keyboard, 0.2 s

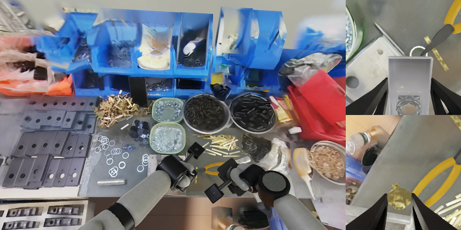R 184 699 113, 0 100 0, -57 0 82, 29. L 24 714 150, 17 97 18, 74 0 -67, 51. Camera 757, -2 88 48, 100 2 0

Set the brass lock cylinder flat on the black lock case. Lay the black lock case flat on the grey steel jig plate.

R> x18 L> a1 f4 x14
